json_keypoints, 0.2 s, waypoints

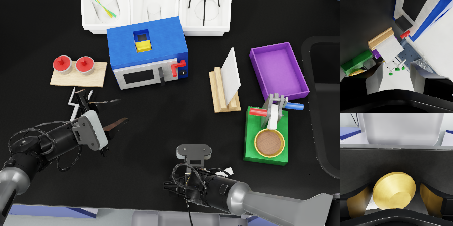R 163 -13 20, 20 3 -98, -2 100 3, 85. L 307 178 164, 62 -70 -34, 70 30 65, 43. Camera 0 3 845, 41 7 -91, 5 -100 -5
{"right": {"points": [138.4, -16.6, 137.3, 163.8, -65.0, 18.3, 161.5, 39.8, 21.4]}, "left": {"points": [232.6, 262.3, 205.5, 329.2, 187.3, 184.7, 285.2, 168.3, 144.1]}}

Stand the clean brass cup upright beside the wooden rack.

{"right": {"points": [138.8, -21.5, 142.3, 165.4, -73.4, 24.9, 163.1, 32.4, 25.3]}, "left": {"points": [232.6, 262.3, 205.6, 329.5, 187.4, 185.2, 284.7, 168.0, 143.8]}}
